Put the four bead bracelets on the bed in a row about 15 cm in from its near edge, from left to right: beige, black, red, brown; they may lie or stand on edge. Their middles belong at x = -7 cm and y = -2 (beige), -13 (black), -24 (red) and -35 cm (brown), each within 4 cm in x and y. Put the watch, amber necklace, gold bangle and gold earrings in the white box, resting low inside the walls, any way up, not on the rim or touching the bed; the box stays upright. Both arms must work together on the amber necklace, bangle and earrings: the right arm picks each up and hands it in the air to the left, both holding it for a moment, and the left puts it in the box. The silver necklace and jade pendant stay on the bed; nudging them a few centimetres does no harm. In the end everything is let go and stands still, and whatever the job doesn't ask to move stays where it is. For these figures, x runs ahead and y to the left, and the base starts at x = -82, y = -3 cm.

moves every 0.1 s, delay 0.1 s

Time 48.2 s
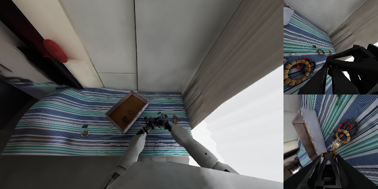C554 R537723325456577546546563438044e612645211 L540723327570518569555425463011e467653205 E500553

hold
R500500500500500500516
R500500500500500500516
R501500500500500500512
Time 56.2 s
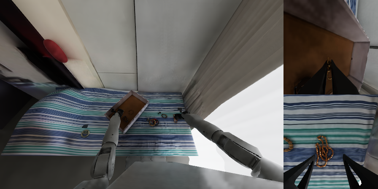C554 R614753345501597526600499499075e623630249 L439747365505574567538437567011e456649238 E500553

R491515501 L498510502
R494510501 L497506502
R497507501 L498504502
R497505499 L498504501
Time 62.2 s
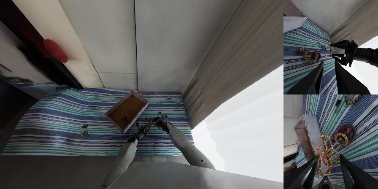C554 R538724325465578553547563438058e602648203 L521718312570518569555424464031e453651186 E500553

R496499499
R497500499
R497500499
R497500499
R498500499
R498500499
R498500499
R498500499
R498500499
hold
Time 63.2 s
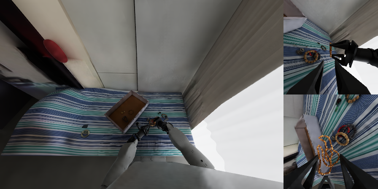C554 R537723325465577553546563438058e602648203 L521717312570518569555424464031e453651186 E500553

hold
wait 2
L507501506501500500500
L514502511
L512502509
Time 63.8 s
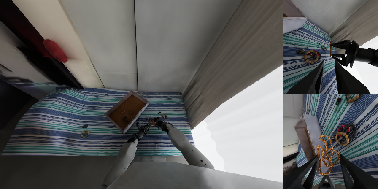C554 R537723325465577553546563438058e602648203 L521719313570518569555425464031e453651187 E500553

L514499510
L512501510
L511503509
L510501509
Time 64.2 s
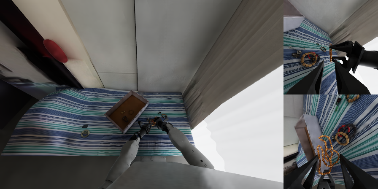C554 R537723325465577553546564438058e602648203 L526719316570518569555425463031e456652191 E500553

L507500506
L506501504
L505502504
L506502505
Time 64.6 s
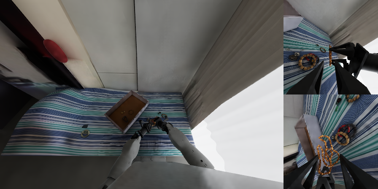C554 R537723325465577553546564438058e602648203 L528719319570518569555425463031e458652194 E500553

L507501506
L507501506
L505501503500500500495
L503500501500500500495
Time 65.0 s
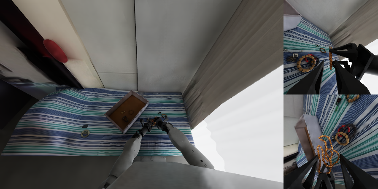C554 R537723325465577553546564438058e602648203 L530720321570517569555425463030e459653196 E500553

L501500500500500500490
L501501499500500500490
L501500500500500500490
L501500500500500500491
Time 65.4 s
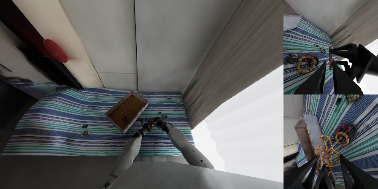C554 R537723325465577553546564438058e602648203 L530719321570517569555425463016e460653196 E500553

L501501499499500500493
L500502500499500500495
L500502500499500500495
L500502500499500500495
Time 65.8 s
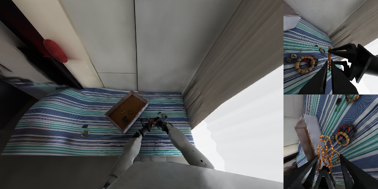C554 R537723325465577553546564438058e602648203 L530719321570517569555425462009e460653196 E500553

L500502499499500500495
L500502499499500500505
L500502499
L500502499
